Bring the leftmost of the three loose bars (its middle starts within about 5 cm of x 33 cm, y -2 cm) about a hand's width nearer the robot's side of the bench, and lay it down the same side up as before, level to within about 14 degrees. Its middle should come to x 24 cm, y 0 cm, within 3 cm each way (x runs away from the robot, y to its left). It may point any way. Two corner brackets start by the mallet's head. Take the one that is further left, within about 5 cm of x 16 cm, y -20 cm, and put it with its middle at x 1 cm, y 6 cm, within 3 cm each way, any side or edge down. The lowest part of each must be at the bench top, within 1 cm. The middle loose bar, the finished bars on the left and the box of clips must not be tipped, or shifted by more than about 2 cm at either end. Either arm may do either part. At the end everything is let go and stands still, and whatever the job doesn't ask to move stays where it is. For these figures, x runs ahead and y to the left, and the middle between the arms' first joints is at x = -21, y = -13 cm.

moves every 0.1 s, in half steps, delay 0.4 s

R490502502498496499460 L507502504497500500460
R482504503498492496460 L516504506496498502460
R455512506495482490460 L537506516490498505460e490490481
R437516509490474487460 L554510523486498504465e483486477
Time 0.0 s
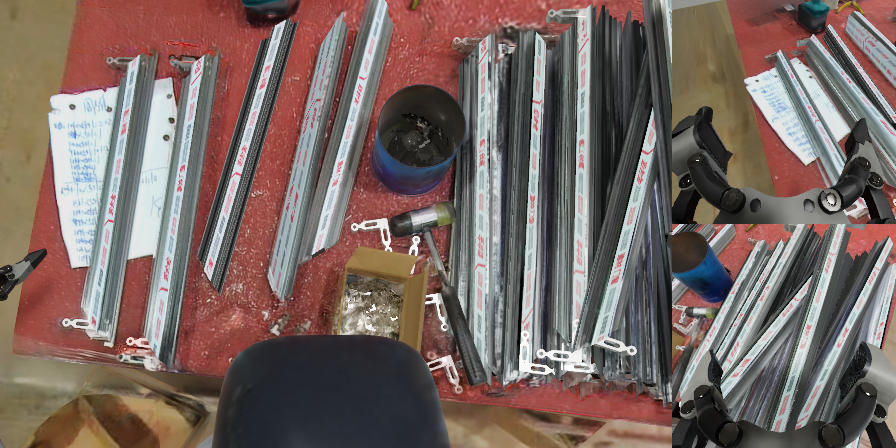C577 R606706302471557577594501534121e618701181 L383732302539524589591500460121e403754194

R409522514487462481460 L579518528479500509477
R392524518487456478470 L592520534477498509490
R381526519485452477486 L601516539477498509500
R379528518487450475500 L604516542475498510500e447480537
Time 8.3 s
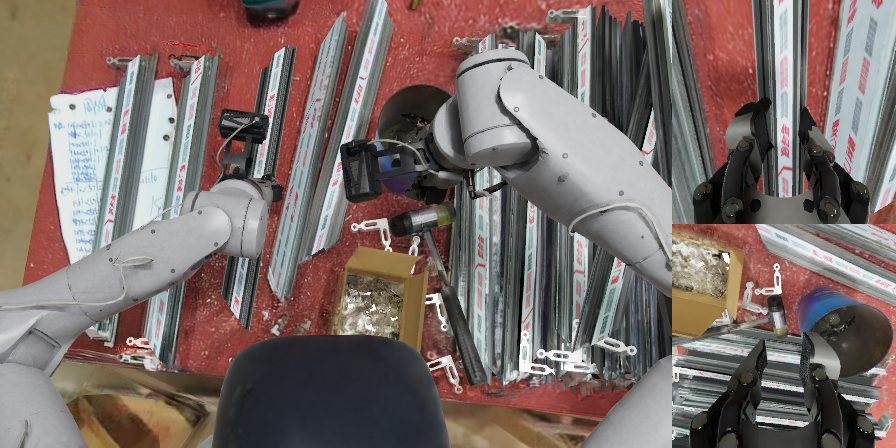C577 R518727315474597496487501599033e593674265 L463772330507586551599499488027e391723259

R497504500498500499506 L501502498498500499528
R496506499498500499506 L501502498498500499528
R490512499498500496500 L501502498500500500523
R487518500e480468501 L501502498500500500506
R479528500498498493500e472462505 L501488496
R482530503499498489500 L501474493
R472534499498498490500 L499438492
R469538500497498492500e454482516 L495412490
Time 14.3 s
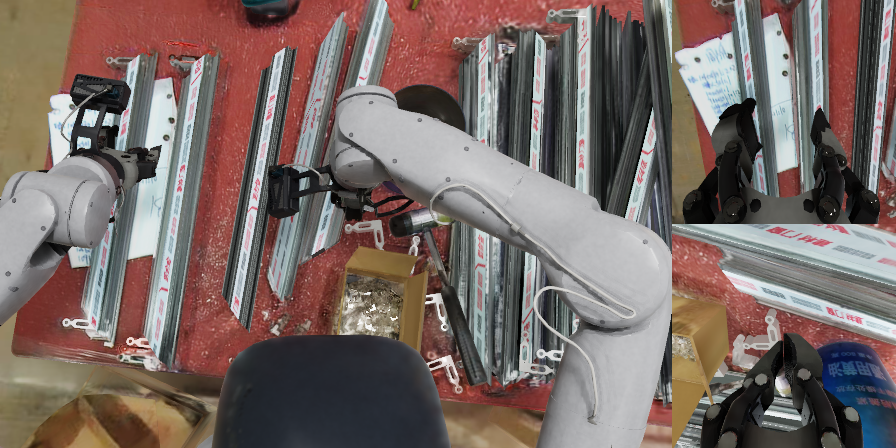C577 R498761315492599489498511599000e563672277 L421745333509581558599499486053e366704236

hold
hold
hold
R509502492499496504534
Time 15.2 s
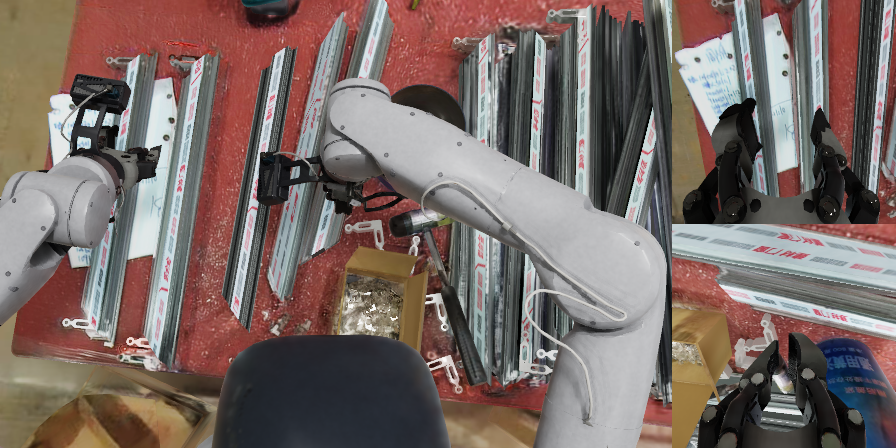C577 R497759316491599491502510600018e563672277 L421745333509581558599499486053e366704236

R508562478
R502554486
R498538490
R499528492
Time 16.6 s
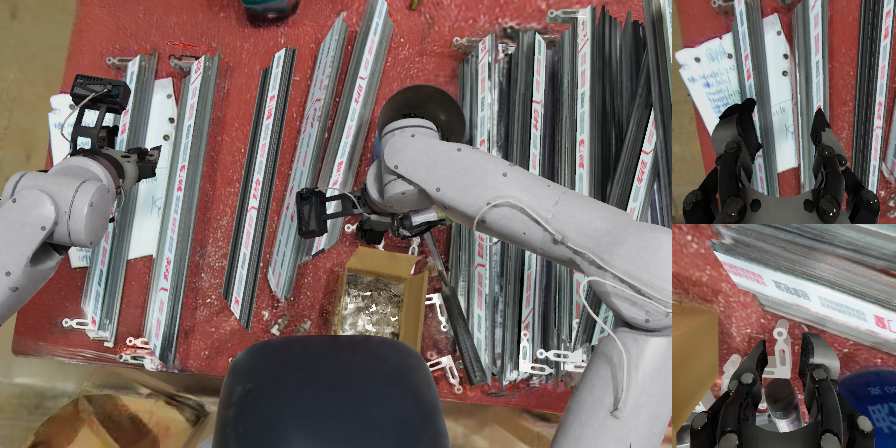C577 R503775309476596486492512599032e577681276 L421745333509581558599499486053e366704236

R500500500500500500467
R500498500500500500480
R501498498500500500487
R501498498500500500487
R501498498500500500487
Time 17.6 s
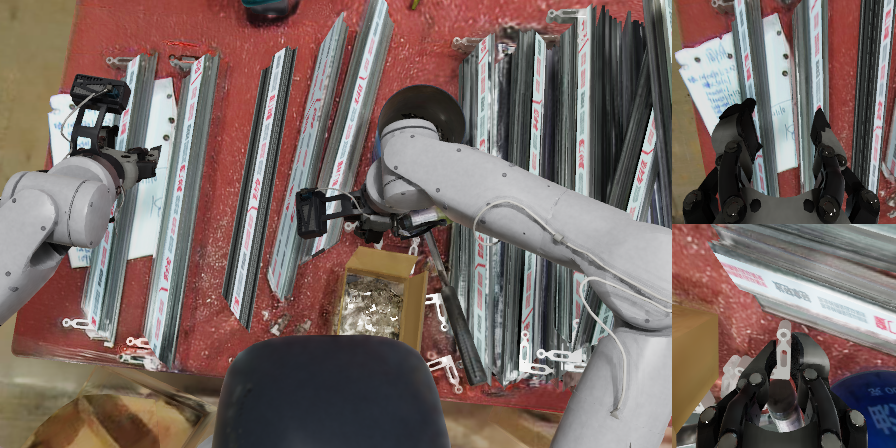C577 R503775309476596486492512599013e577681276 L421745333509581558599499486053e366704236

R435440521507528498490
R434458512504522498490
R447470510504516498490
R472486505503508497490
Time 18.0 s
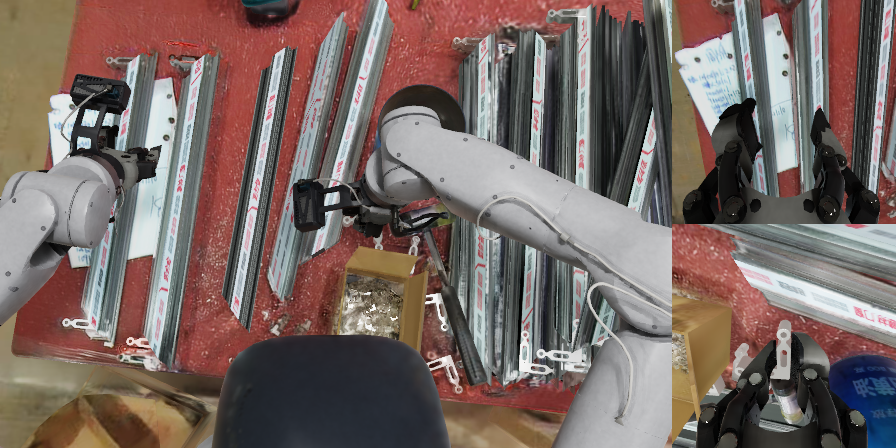C577 R501766310475596487495512599013e576677275 L421745333509581558599499486053e366704236

R490494499
hold
hold
hold
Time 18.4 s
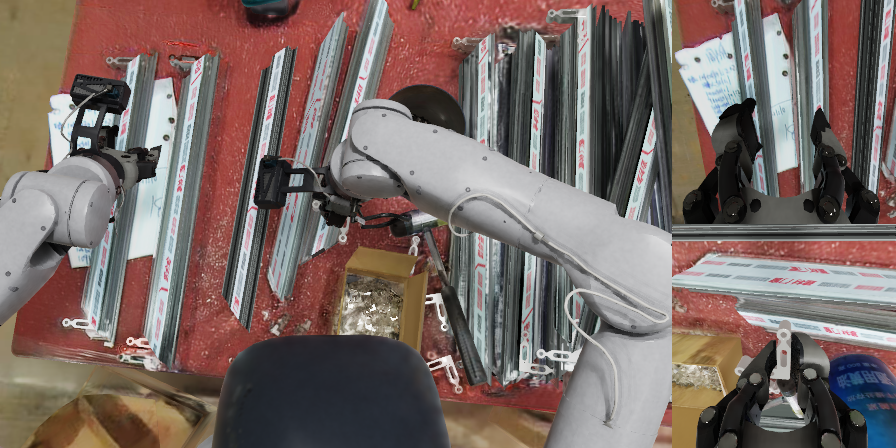C577 R490759313474596494511509599013e570673276 L421745333509581558599499486053e366704236

R491496489500506500490
R479496479500510500490
R449496449503518500490
R426498426506526500490
R412500409503524500490
R411502407503526500490
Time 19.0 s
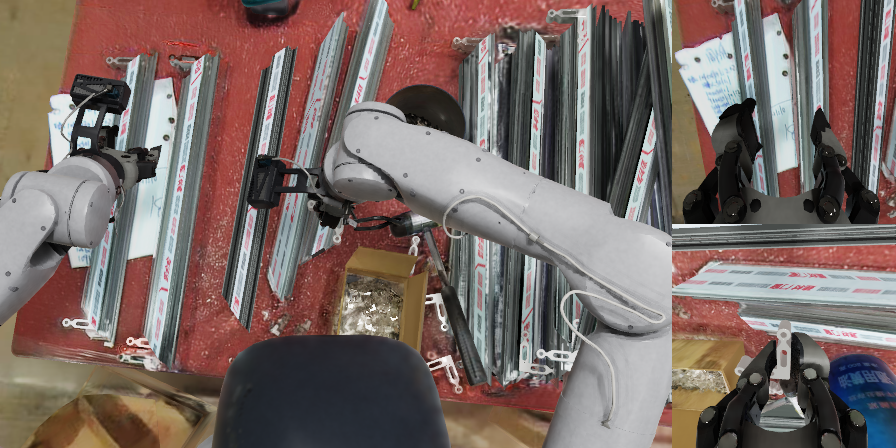C577 R488758312475597495515509599013e568672276 L421745333509581558599499486053e366704236

R408502408506526500490
R408502405506524500490
R407506402503524500490
R407510402503524500490
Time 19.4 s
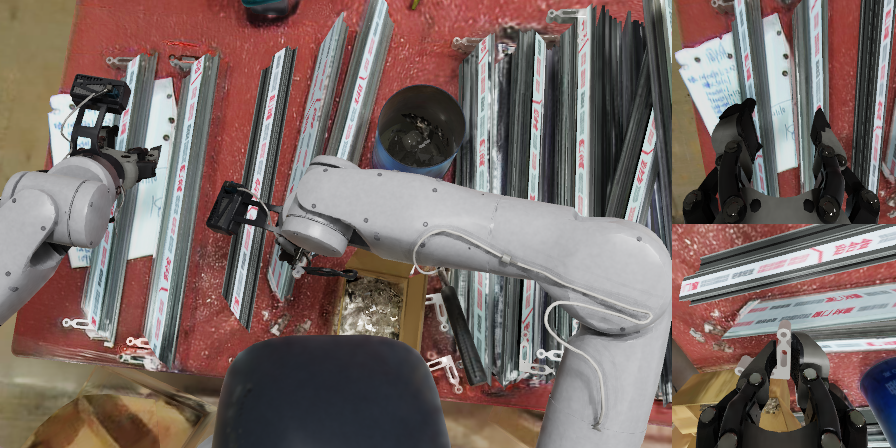C577 R475758299476597503536506593013e561669276 L421745333509581558599499486053e366704236

R416536414503518500490
R424562426502512501490
R454574452
R478572473
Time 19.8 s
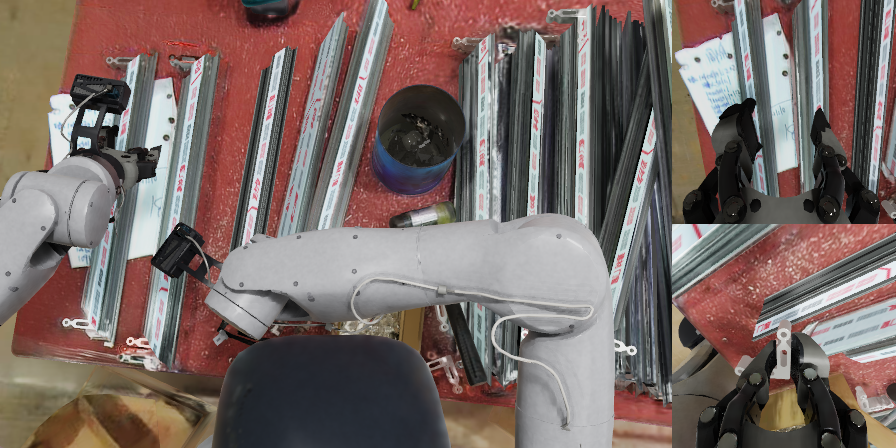C577 R458759281479597513556502583013e544671277 L421745333509581558599499486053e366704236

R494550495
R497528497
R497510500e493496496
R497506500e493492496
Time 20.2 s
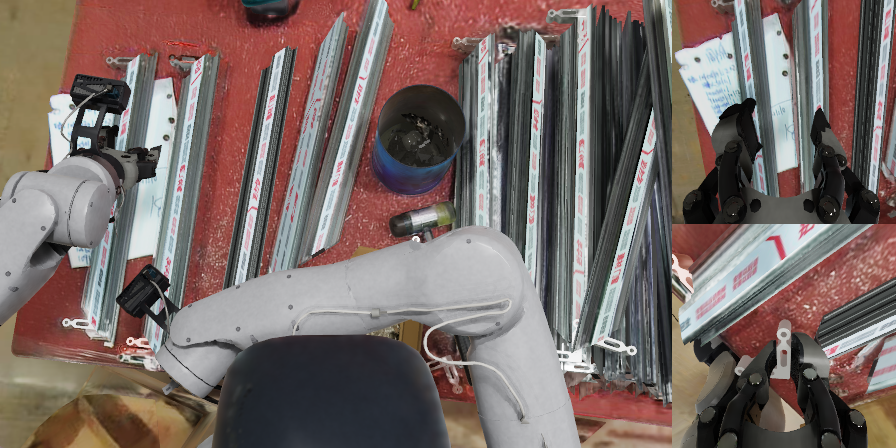C577 R446770270479597516563501578013e530680276 L421745333509581558599499486053e366704236

hold
hold
hold
R500502500500500500514
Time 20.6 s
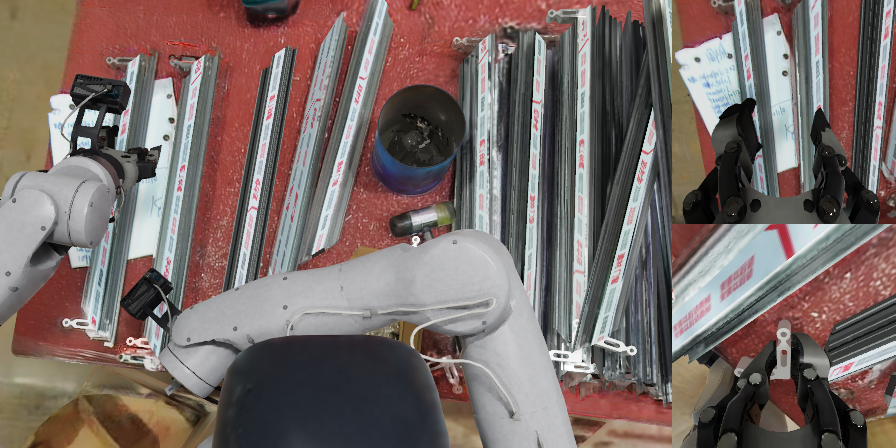C577 R445775269479597515563501578013e528683276 L421745333509581558599499486053e366704236

R500502500500500500514
R500500500500500500511
hold
R497486500e497478495
R497474500e498468493
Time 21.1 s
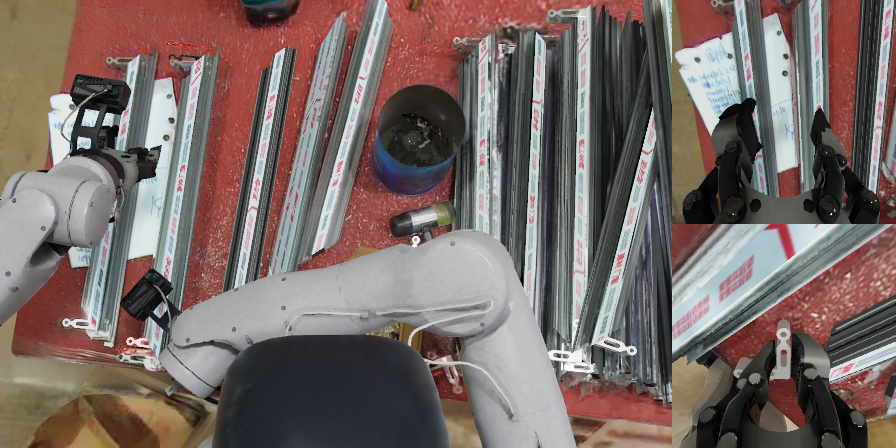C577 R445775269480597515563501578019e527682276 L421745333509581558599499486053e366704236

R499452504
R500440500
R512422505
R525410508
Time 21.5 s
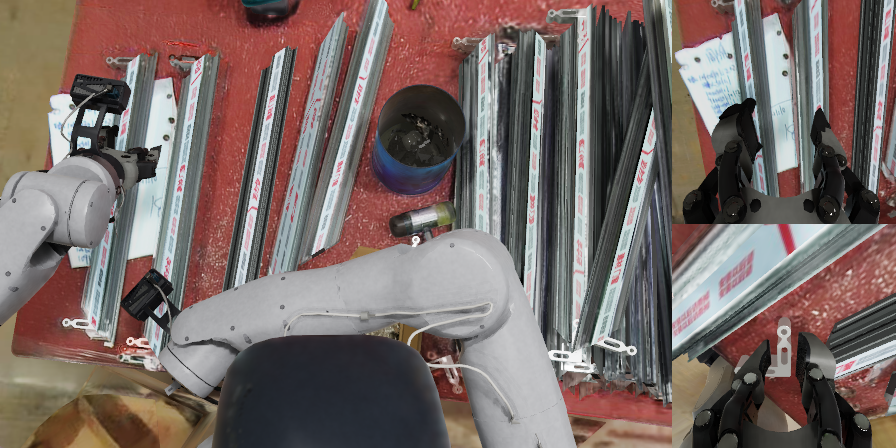C577 R445774269480597515563501578025e527680275 L421745333509581558599499486053e366704236

R523424510e533434486
R518446507e523444483
R509470508
R502488507
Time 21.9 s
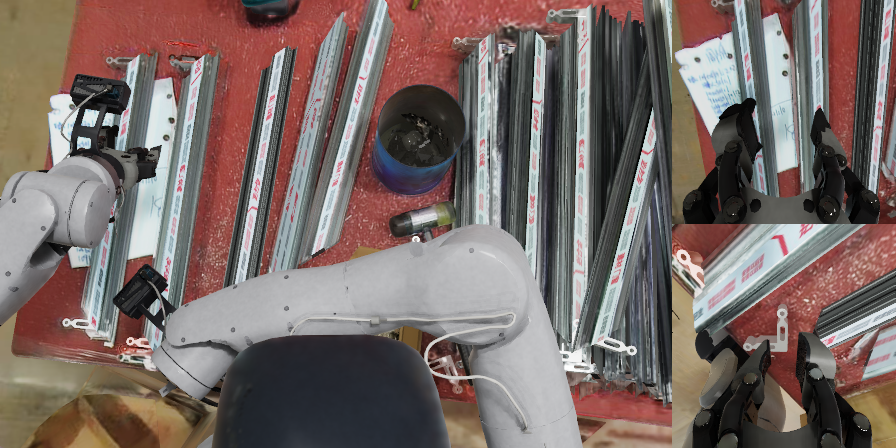C577 R447762269480597515563501578025e530672274 L421745333509581558599499486053e366704236

hold
hold
hold
hold
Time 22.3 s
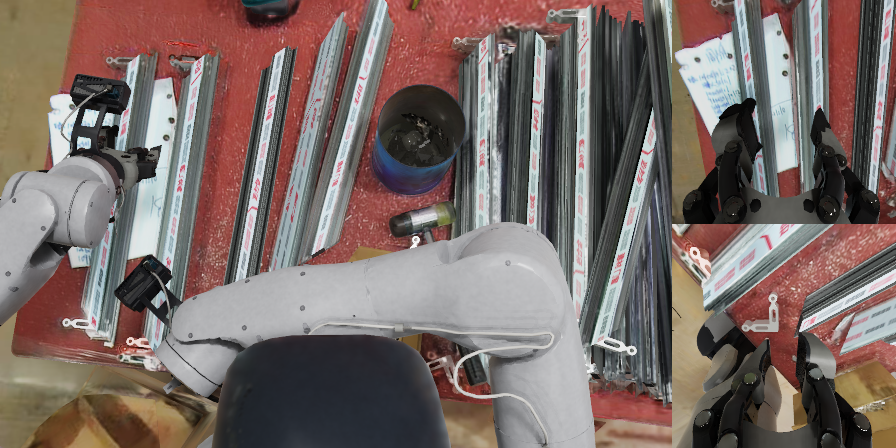C577 R450753270480597516563501578025e534663272 L421745333509581558599499486053e366704236

hold
hold
hold
hold
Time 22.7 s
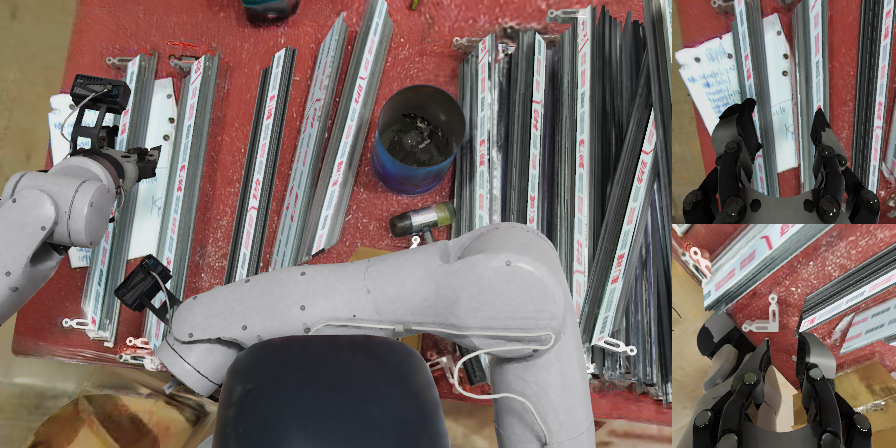C577 R450753270480597515563501578025e534663272 L421745333509581558599499486053e366704236

hold
hold
hold
hold
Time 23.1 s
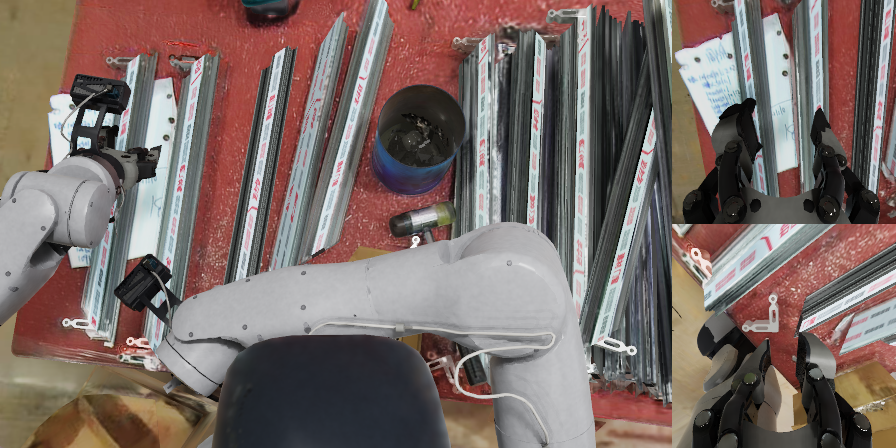C577 R450753271479597515563501578025e534663272 L421745333509581558599499486053e366704236

hold
hold
hold
hold
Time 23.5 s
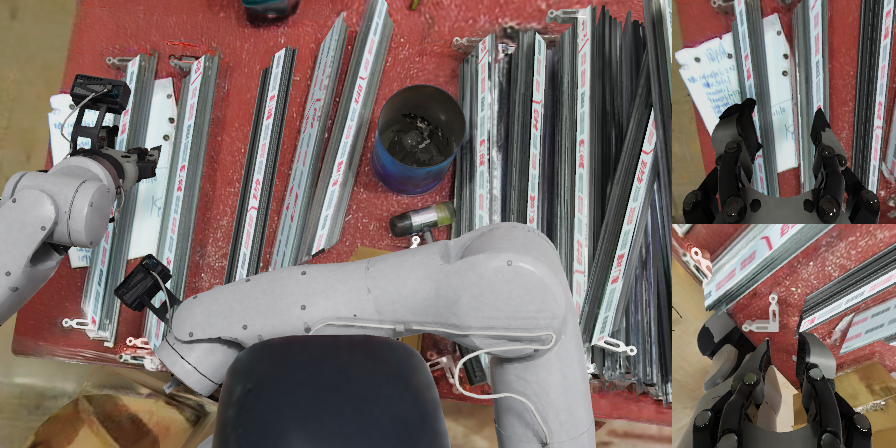C577 R450753270479597515563501578025e534663272 L421745333509581558599499486053e366704236

done
